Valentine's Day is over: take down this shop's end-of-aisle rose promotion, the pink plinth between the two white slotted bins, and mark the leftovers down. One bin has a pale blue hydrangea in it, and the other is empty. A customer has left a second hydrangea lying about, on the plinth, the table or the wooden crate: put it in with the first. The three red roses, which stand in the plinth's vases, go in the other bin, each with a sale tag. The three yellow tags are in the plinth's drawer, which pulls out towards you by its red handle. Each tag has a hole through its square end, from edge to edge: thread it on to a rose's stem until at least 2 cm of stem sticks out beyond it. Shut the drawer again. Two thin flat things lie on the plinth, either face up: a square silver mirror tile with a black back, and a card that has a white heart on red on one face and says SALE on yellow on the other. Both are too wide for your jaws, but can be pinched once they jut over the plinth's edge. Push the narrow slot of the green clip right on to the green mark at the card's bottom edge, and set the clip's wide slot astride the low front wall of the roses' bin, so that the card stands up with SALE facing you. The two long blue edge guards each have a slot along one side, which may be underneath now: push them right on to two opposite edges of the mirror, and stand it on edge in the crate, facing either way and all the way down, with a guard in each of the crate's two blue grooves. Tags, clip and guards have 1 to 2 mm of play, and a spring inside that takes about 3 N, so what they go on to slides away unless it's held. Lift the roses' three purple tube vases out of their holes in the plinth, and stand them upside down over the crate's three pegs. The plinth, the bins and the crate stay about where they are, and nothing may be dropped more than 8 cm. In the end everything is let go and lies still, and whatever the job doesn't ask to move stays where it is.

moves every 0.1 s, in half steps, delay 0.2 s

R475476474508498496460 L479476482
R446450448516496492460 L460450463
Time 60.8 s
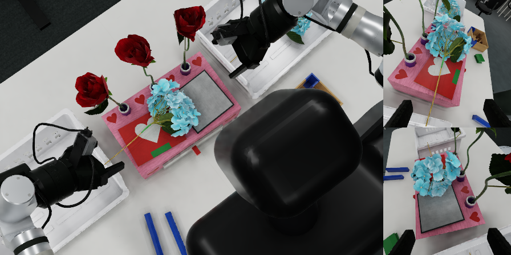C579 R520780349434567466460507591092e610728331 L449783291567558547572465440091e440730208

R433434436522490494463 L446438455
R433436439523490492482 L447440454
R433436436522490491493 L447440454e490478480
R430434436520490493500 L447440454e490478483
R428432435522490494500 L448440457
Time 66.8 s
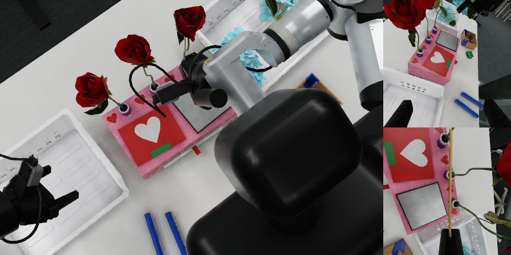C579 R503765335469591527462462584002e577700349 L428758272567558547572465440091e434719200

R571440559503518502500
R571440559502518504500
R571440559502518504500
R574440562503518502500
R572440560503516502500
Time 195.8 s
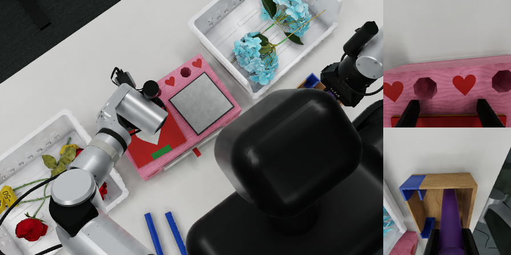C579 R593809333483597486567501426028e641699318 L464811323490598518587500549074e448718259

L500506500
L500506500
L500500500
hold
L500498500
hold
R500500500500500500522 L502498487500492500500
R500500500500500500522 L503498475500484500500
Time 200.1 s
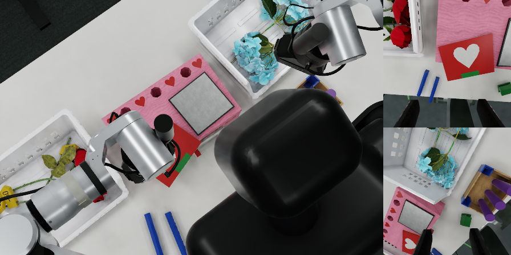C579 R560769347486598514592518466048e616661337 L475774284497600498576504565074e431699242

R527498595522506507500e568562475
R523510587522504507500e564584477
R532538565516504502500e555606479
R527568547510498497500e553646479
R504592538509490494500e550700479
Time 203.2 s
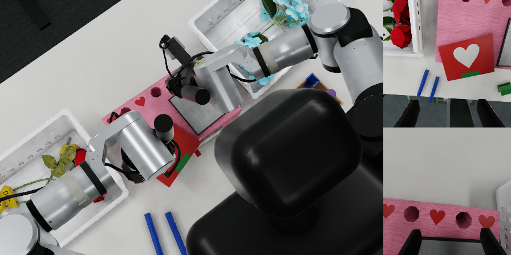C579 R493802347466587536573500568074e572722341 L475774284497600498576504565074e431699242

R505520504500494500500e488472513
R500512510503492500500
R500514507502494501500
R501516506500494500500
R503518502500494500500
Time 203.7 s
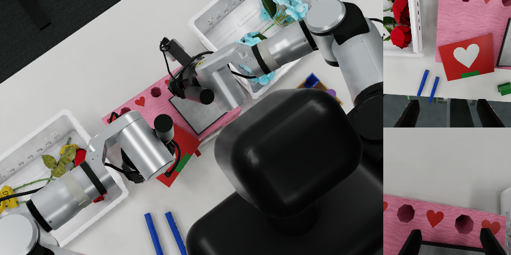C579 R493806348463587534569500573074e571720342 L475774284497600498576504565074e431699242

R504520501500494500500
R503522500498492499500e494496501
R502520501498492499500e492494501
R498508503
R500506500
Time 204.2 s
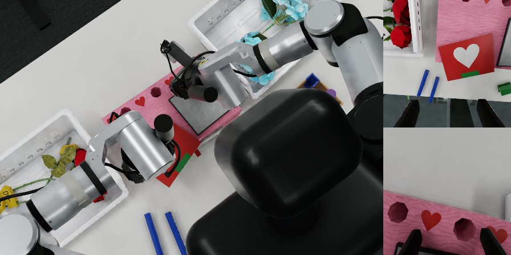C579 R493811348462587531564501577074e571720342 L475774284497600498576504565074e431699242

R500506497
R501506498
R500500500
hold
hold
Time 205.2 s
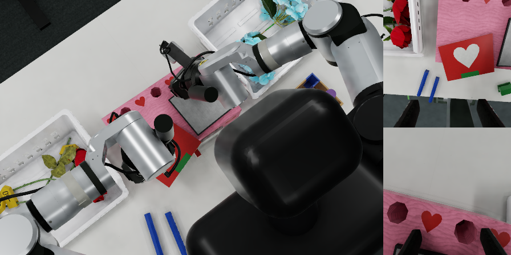C579 R493811347461587531563501578074e571720342 L475774284497600498576504565074e431699242

R517502473
R518504471501496498500
R513504482
R513504482e502494504
R517502477498498499500e502494504
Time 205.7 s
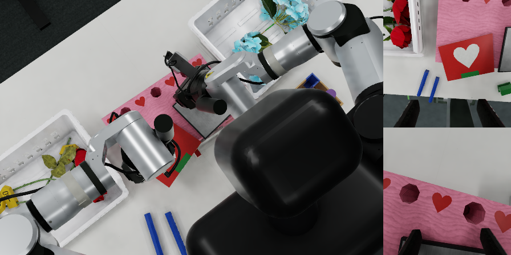C579 R496811341459586530560500580074e573721342 L475774284497600498576504565074e431699242

R516500472
R515500476500496500500
R517502473
R520504473500498500500
R513504482
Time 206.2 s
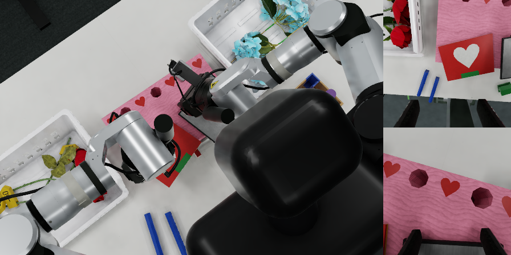C579 R499810335459586529558501581074e575720343 L475774284497600498576504565074e431699242

R518466496500500497468
R522424507500500497468
R543412512502500501481
R569422514
R586432511e571424525
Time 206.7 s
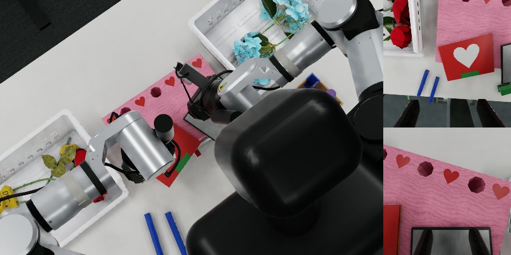C579 R506799332459587528557501582043e581714345 L475774284497600498576504565074e431699242

R586432511e574418517
R582428513
R583430511
R552458511
R517486507
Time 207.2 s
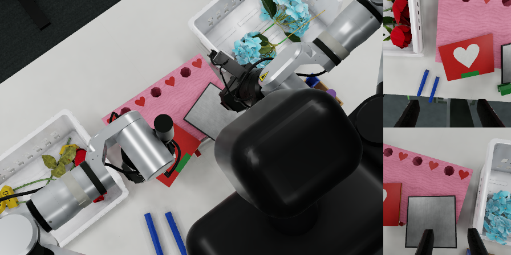C579 R527782333459587528557501582043e597699349 L475774284497600498576504565074e431699242

hold
hold
hold
R500500503e503496500
R504500508496504502500e506486499
R513500517492510504500e511474498
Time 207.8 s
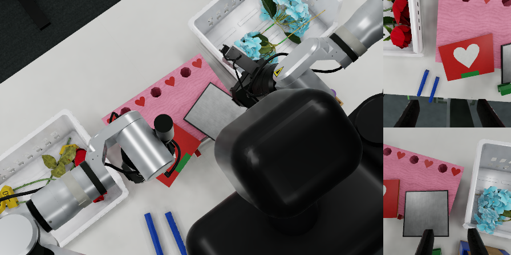C579 R529781334459587528557500582043e603693348 L475774284497600498576504565074e431699242

R519498529492518504500e514464498
R526496536491524506500e516456495
R529492541486530509500e523448492
R533486549482536511500e531444485
R535480553481542513500e537444480
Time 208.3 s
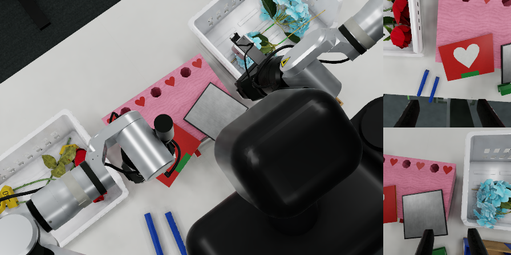C579 R535781339459588525571513569043e607685347 L475774284497600498576504565074e431699242

R537476554477548518500e543446475
R535470550472552524500e551450468
R533464546469556529500e556458461
R526460539464558533500e559470457
R518456530461556536500e561484453
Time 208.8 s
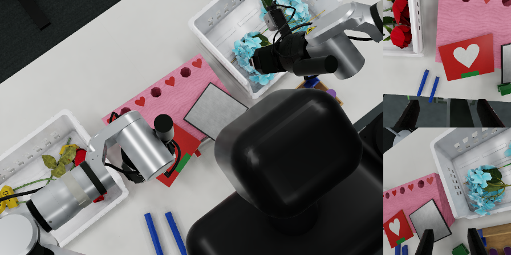C579 R544776349454586521588541525043e617673340 L475774284497600498576504565074e431699242

R510456520458556541500e561496453
R506458509452556545500e557508453
R504464498450550545500e555520456
R485454497453544550500e552534456
R463440493450540558500e547546460
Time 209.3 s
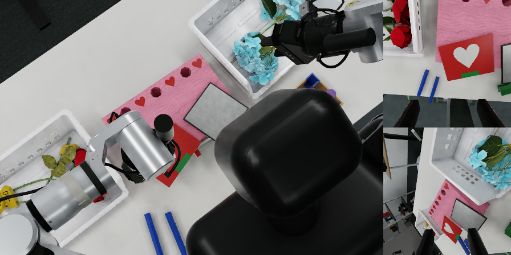C579 R548767351434574514565565462043e631672330 L475774284497600498576504565074e431699242

R467446491452530552500e535546469
R472454487458522544500e525544476
R475462487463516537500e520542480
R479468487469512532500e513536485
R483476493481508523500e509526492
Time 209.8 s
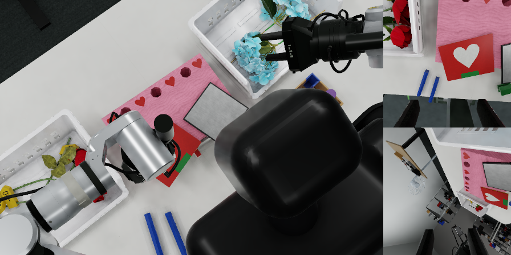C579 R540755347411545508522557421043e640681322 L475774284497600498576504565074e431699242

R491484496488504513500e505516494
R496492499494502505500e502506497
hold
hold
hold
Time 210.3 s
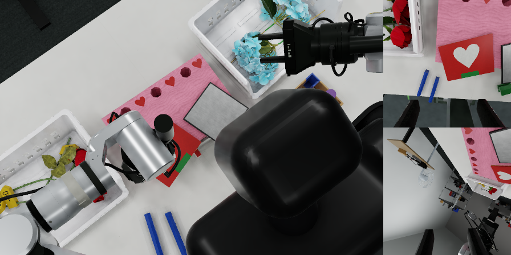C579 R538751346407536507513550415043e641686320 L475774284497600498576504565074e431699242

hold
R500502503496502502500e501504498
R508506506485510507500e506514492
R515514511471522513500e510528483
R519526514456532520500e513544475
R524534515444540526500e512558469
R525546513434546533500e510570465
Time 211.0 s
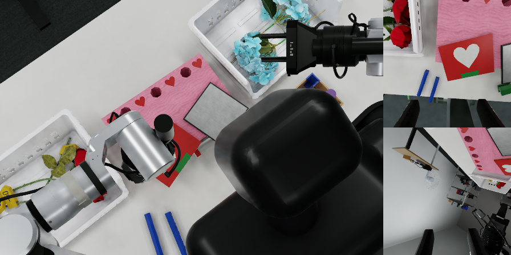C579 R541754348406530514496532405043e643692317 L475774284497600498576504565074e431699242

R524560505424550539500e503580462
R516574495420552541500e497590460
R510588480418550544500e485596459
R500602463416548543500e474598461
R489610445417546539500e464596464
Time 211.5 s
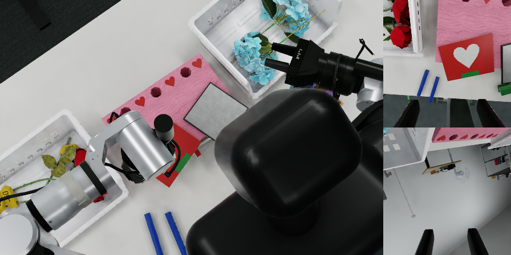C579 R547771348410517541456457421043e642711308 L475774284497600498576504565074e431699242

R476612425421542536500e456592465
R465610410425536532500e449588468
R457600399431530526500e444578471
R457584396440524521500e445566477
R459570400451518513500e448554479
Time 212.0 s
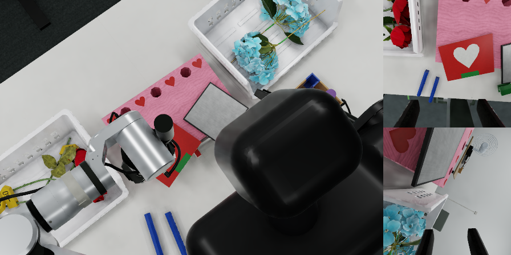C579 R542800328423529558459409490043e633733300 L475774284497600498576504565074e431699242

R464554414463512510500e455542484
R471538434472508507500e464530488
R484520461485504504500e478518493
R493506485494502501500e492506497
hold
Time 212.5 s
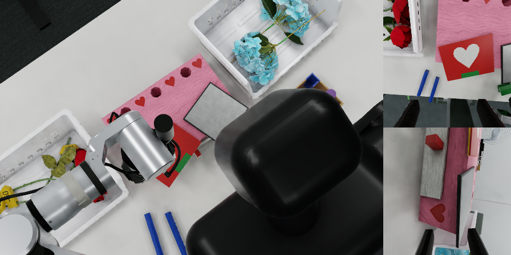C579 R535813309427540555467409524043e623743296 L475774284497600498576504565074e431699242

hold
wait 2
L500516493498502499500e501508496
L503558472494506495500e502532487
L510612435488512493500e505560474
L522650395480516490500e510582460
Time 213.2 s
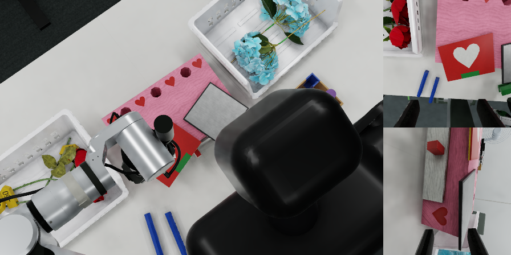C579 R534813309427541555467409524043e622743296 L475778283498600497578503563074e431703239

L536664360476522485500e516590447
L549656338477526483500e523588438
L556630333479526485500e526578437
L558594354483522485500e525560446
L541552404490514490500e516536465
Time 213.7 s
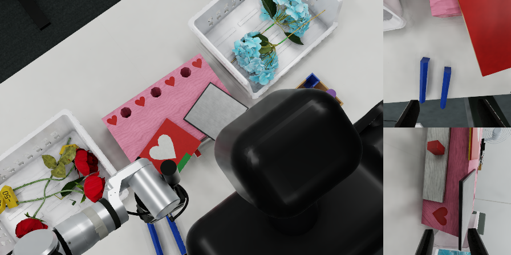C579 R535813309427541555467409524043e622743296 L484816250507598481590502544074e434720229

L518520459495506494500e506514485
L503506492
L498502499
hold
hold
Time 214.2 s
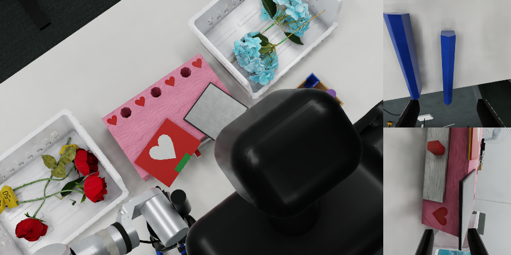C579 R535813309427541555467409524043e622743296 L489822238510597476593500538074e437726223

R496500505 L501510496500500500468
R493502510500498503500 L501518496499500502468
R491502513 L505524494499500502481
R489502515 L505524494
R484500515 L505524494
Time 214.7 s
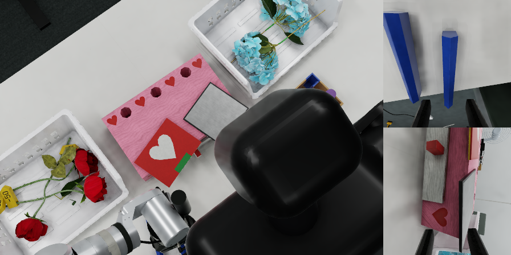C579 R534814310426541554468409524043e622744297 L489825238509597476592500538043e438728223

R480498517 L504524495
R478498516 L504524495
R478498516 L501524496
R478498516 L501524498
R477498518 L500524500
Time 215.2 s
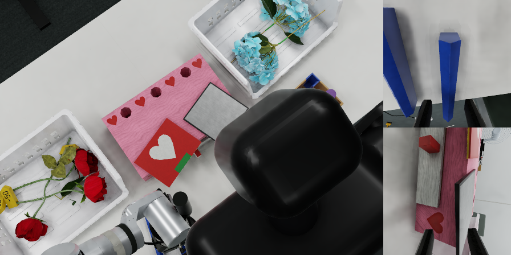C579 R529814313426541554468409524043e619745298 L490831237510597476592500538043e441731224

R477498518 L500524500
R477498518 L500524500
R487498511502500501460 L501514498500500500460
R494498505502500501460 L502504497500500500460
R499500502500498500472 L502502497500500500473
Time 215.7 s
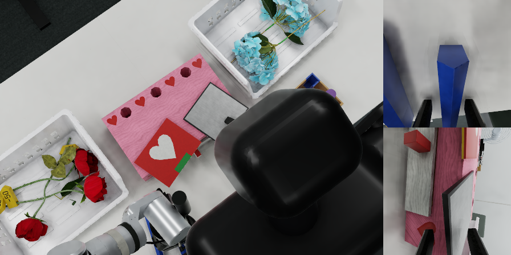C579 R525814317426540554468408524028e617746300 L489836238509597476592500538027e443733224

R502506501498498499486 L502502497500500500484
R503506500498500499486 L502502497500500500484
R503506500498500499486 L502502497500500500484
R503472500 L505454494
R503440500 L506406492
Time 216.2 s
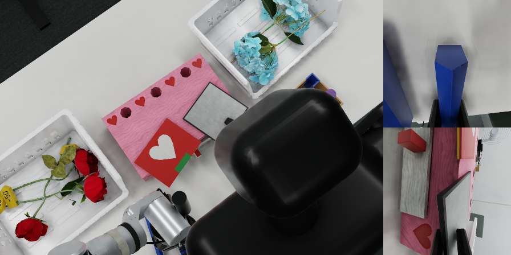C579 R524813317426539554468408523016e618745300 L489836238509597476592501539017e441731223

R503432500500500500487 L498400513510498493490
R504442501500502500491 L490412530518492486490
R496450499500500503495 L482424541521486481490
R484452498501498508500 L479430552525484479490
R473450500502496514500 L475434554525482479490
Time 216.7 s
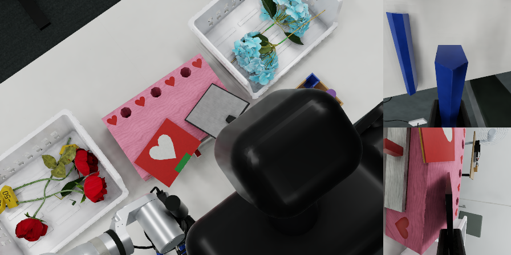C579 R524799316425540553468408524005e622741302 L490814241521597487589487543017e433719217

R466448500504494515500 L478434551525484479490
R461446499504494515496 L477434552525484479490
R460446500504494515496 L478432551525482479490
R458446499504494515496 L477432552527482480490
R460446498503494517496 L478434551525484479490
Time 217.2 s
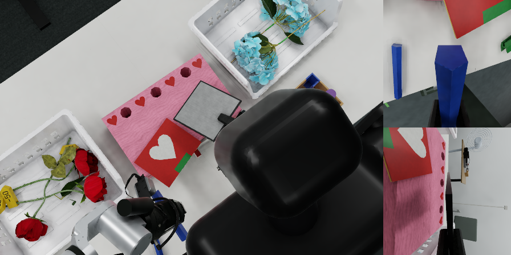C579 R516787315419531550478405522005e622741304 L486797255541590514576458549017e427702207

R460444498503494517496 L477434552525482479490
R460444498503496517496 L474434553525482479490
R460444498503496517496 L475436551525482479490
R458446496503494517496 L477436552524480478490
R460446498504494518496 L476436549524480478490
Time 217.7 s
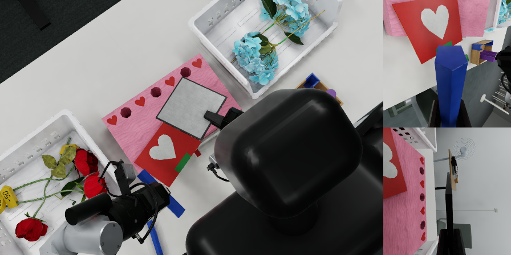C579 R506775314413519546489403521005e618742306 L482779269555573541558432544017e427691199

R460444498504494518496 L479436546525482476490
R461444496504494515496 L480438545523482475490
R461444496503494517496 L483438547523482475490
R461444496503494517496 L485438548523482475490
R460444498503496517496 L483436547523482475490
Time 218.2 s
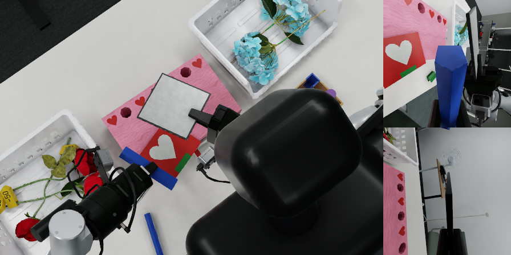C579 R497763312409507541501402519005e613744308 L477761283560548565535412533017e430694190

R461444496503496517496 L483436547525484476490
R461444496503494517496 L483434550526484475490e527568477
R476464499502496511496 L490462530516490485490e519550484
R492482501 L497490508505496496490
R499494502
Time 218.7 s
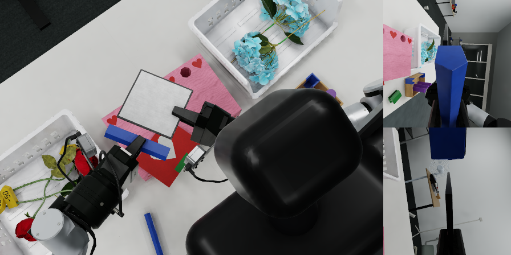C579 R488752311407496537512402518005e607746310 L473746294557522579513402517017e434703186

R499494502
R499494502
R499494502
R500494500
hold
hold
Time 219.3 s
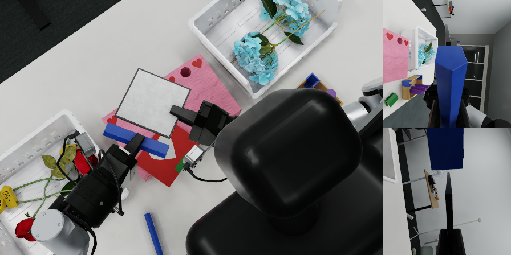C579 R488751311407495537513402518005e607746310 L473746294557522579513402517017e434705186

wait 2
L501500506500502500490
L501500508498506499490
L502500511498506499490
L503500512499506502490e499518512
L505502511e502522507
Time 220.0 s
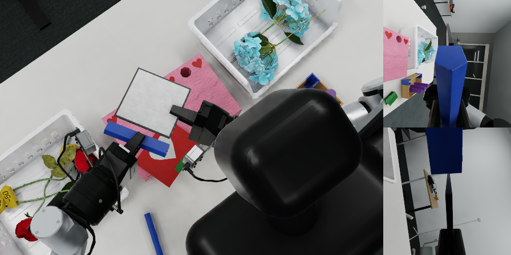C579 R488751311407495537513402518005e607747310 L473746295559522578512402518017e434705187

L502498514
L503500512
L505502511
L505504511
L503504510
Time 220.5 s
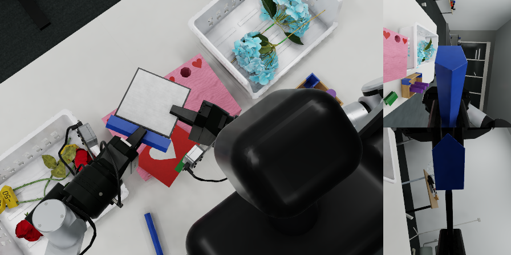C579 R488751311407495537513402518005e607747310 L474746298560523577513403519017e434708189

L503504510
L503504510
L503502510
L503504510
L503504510
